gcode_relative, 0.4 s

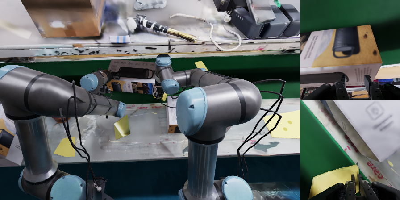R 554 -54 38, 0 0 -100, -82 57 0, 9. L 673 235 124, 77 -19 -61, 24 97 0, 44. Camera -96 10 972, 56 0 -83, 0 -100 0

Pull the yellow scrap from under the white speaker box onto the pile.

T1 G91 G1 X0.0 Y0.3 Z0.1 A0.0 B0.0 C0.0 S0.0
T2 G91 G1 X1.5 Y5.6 Z-0.7 A0.0 B0.0 C0.0 S43.7
